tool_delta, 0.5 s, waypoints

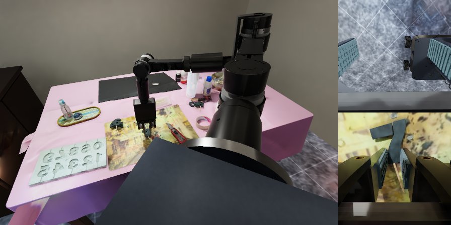R -114 616 557, -2 100 2, 99 2 17, 17. L -472 461 -313, 0 100 -1, 43 1 90, 84. Base. Head -65 40. Camera 642, 0 65 76, 100 1 0

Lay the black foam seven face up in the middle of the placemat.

R500499503500500500498 L500500500500500500500 B500500500
